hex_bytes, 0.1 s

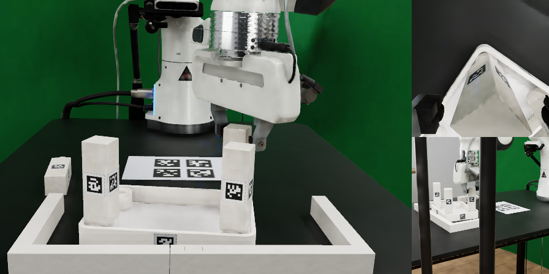R 50 153 640, 1 100 1, 51 0 -86, 67. Camera 276, 1 24 97, 100 -3 0

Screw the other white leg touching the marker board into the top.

8008008008008045E225C
